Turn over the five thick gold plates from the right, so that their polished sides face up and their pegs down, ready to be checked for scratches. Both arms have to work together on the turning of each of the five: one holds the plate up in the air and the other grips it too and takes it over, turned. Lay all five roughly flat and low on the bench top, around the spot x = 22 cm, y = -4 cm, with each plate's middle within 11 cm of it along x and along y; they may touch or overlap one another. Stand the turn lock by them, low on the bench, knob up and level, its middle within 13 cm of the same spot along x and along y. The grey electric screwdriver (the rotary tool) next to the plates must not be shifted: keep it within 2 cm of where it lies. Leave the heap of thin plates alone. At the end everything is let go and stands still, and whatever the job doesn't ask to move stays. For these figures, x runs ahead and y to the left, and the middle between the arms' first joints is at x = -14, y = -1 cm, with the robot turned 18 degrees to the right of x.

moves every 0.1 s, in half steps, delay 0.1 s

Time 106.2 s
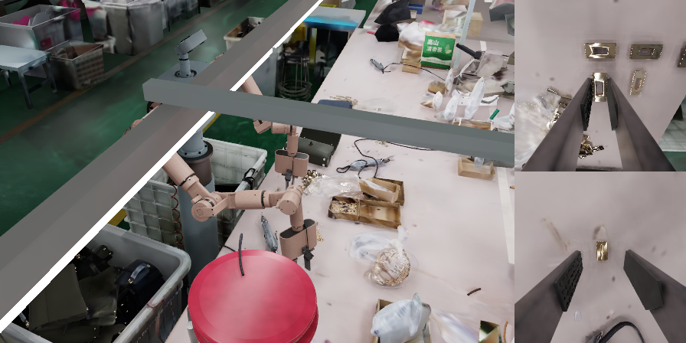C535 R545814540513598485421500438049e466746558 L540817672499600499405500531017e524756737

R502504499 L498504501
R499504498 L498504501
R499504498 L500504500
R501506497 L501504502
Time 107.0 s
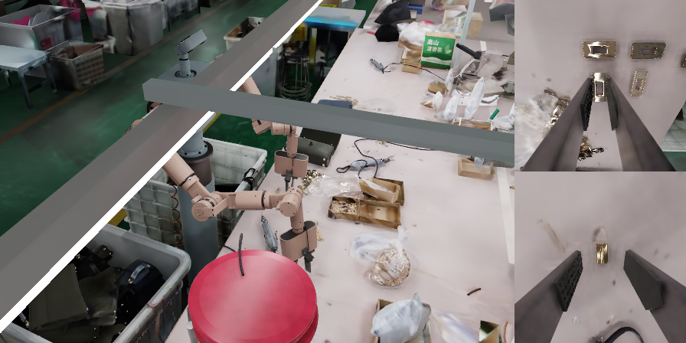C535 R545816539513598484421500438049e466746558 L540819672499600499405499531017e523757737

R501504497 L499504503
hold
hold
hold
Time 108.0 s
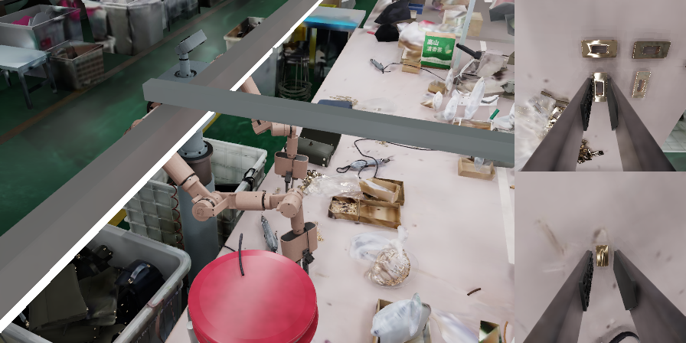C535 R546817539513598484422500437023e466746558 L540820672499600499405499530017e523758737

R502506499 L501504502
R502506499 L500504500
hold
R500504500 L500502500
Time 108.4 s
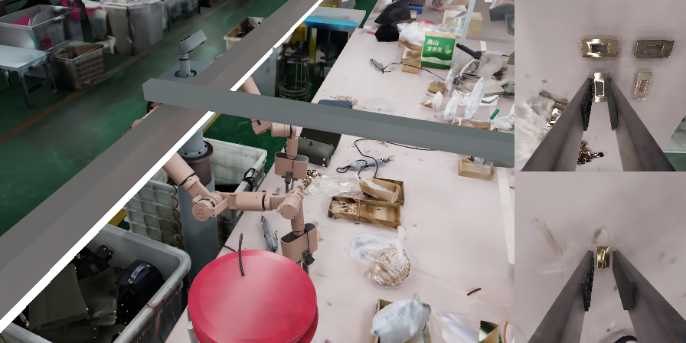C535 R546818539513598484422500437021e466746558 L540821672499600499405499530017e523758737

R500504500500498500500 L500504500
R500504500 L500504500
R500506500 L502504499e492506494
R500506500 L503504501e492506494
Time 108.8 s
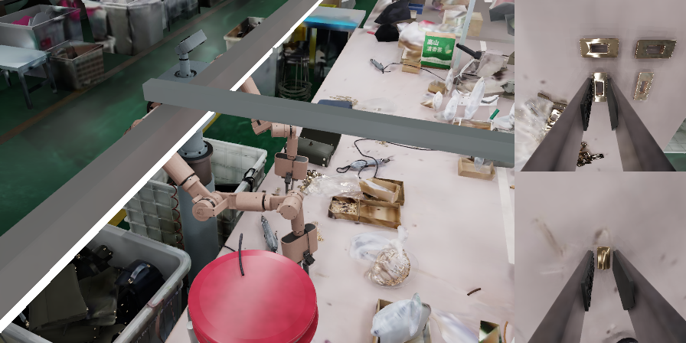C535 R546819539513598484423500436021e466746559 L540822672499600499405500531017e522759737

R500504500 L498504501
R502504499 L498504501
R500506500 L500504500
hold
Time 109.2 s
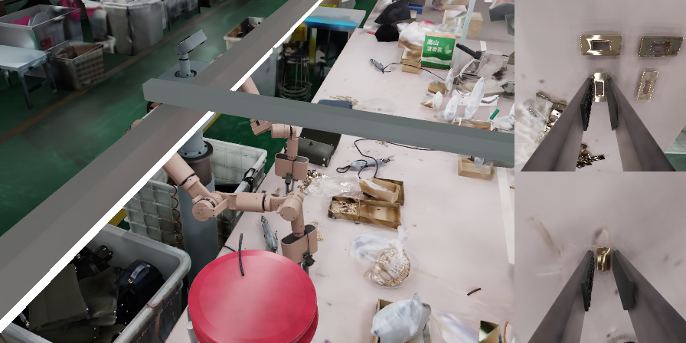C535 R546820539513598484423500436021e466746559 L540823673499600499405500531017e521760737

hold
hold
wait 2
R502500499500498500479 L500502500500500500514
R502500499500498500479 L500502500500500500512
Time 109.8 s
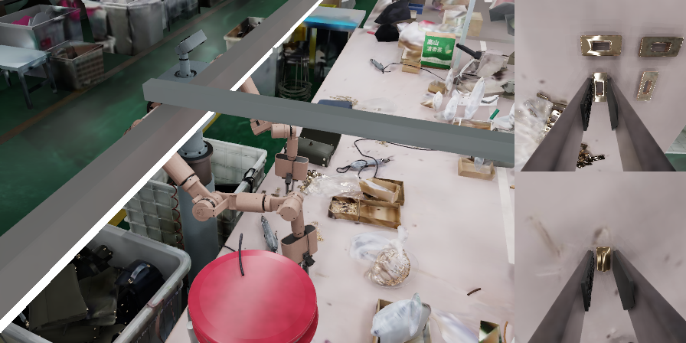C535 R546820539513598484423500436013e466746559 L540823672499600499405499531021e521760737

R500500500500500500495
L500500500
L500500500500500500500
hold
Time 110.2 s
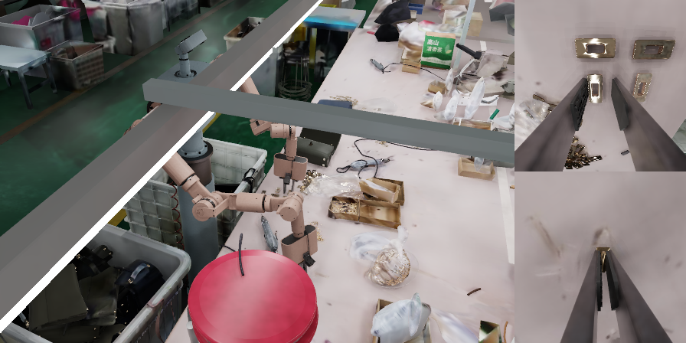C535 R546820539513598484423500436005e466746559 L539822672499600499405499530029e521760737

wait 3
R498490501 L500488500
R498480501 L501476502
R499476503 L503476508
R499476503 L505478513
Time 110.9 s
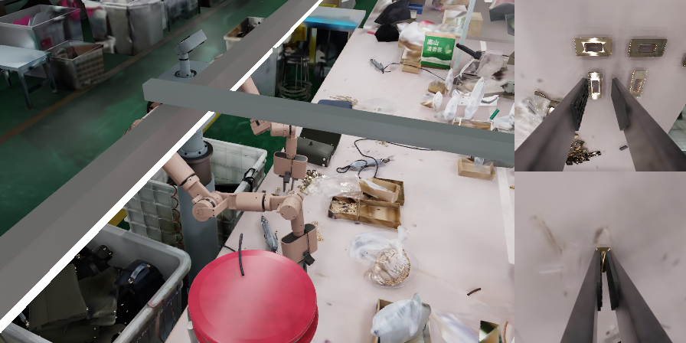C535 R546818539513598484424500435005e466746559 L538820673498600500405498531029e521759737

R500476500 L508480516
R500476500 L509482518
R499476503 L507484521
R499476503 L508484523
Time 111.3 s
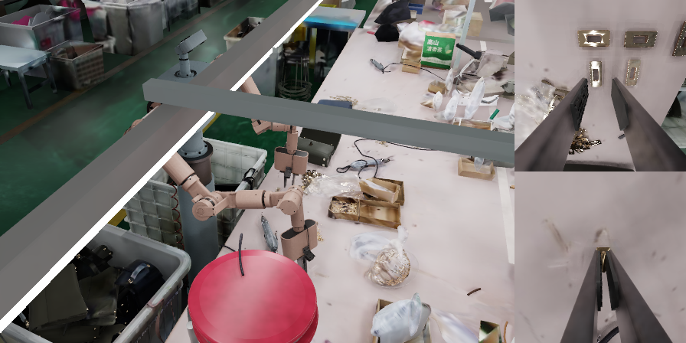C535 R546814539513598484424499435005e466745558 L539816676498600500405498531029e523759739

R499476503 L508484523
R498476501 L507484521
R500476500 L507484521
R501476502 L508484523
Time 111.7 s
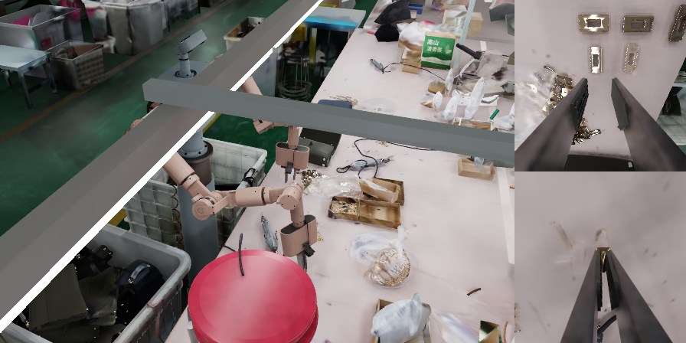C535 R545809540513598484424499435005e466744557 L541812681498600500405498531029e524759742

R499474503 L508486523
R499474503 L508486523
R500486500 L505492513
R502496499 L501498504
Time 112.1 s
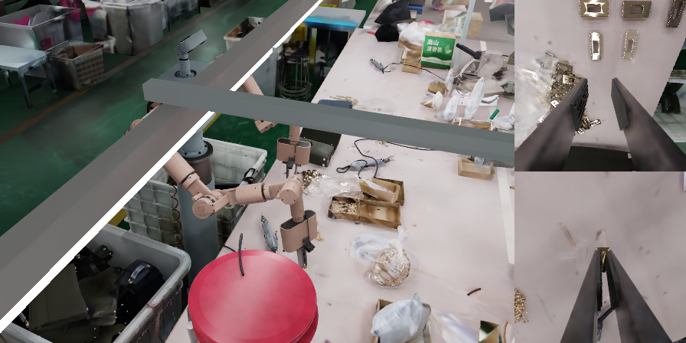C535 R545804540513598484424499435005e467742557 L542810685498600500405498531029e526758745

hold
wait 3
R502508529498490501496e500508511
R505526609498462505496e501526538
R501544712498428507496e501546574
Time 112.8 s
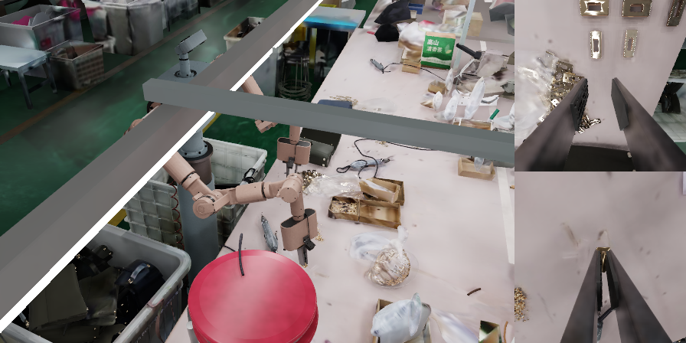C535 R546804545514598483428498431005e467744559 L542809685498600499405498531029e526758745

R477554799498404507496e495562604
R440550850502388506496e486564622
R453526714503432503496e490536574
R431512711504434501496e486530573
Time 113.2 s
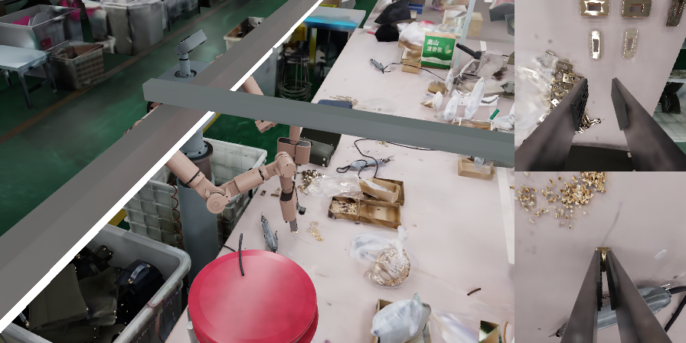C535 R540814602518598494487496401005e466754578 L542809685498600499405498531029e526758745

R394500763506408498496e478534593
R378492760510412499496e476530593
R415488655508448497496e483518559
R463494562504480499496e492506524
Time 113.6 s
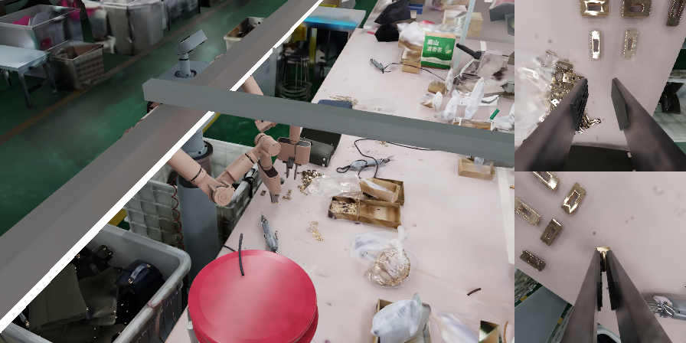C535 R520813648518598508541500409005e462760593 L542809685498600499405498531029e526758745

R492500513
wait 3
R499506498
R499512498
R499512498
